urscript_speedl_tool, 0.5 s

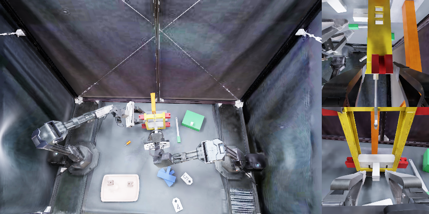R -29 1141 389, -7 43 90, 100 -2 9, 39. L -97 1039 460, 77 64 5, -6 0 100, 42. Camera 1236, 0 89 45, 100 0 0

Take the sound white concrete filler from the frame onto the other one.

speedl(in_tool([0.002, 0.003, 0.004, -0.01, 0.00, 0.01]), a=5) # right
rq_move(86) # right
speedl(in_tool([0.000, 0.000, 0.000, 0.00, 0.00, 0.00]), a=5) # left
rq_move(253) # left
